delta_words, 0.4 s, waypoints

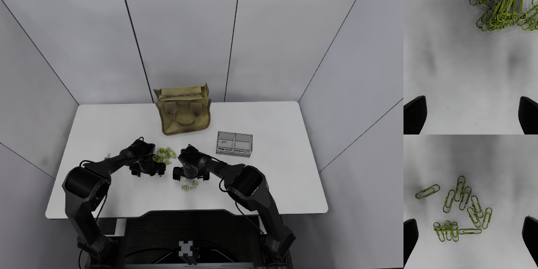R -44 982 366, 0 100 1, 100 0 -3, 99. L -225 974 382, -6 100 -3, 100 6 3, 84. Camera 1030, 0 86 51, 100 0 0

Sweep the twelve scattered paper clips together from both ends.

R left 14 up 5 ccw 3 L left 93 up 8 away 82 cw 24 tipright 3 close 24
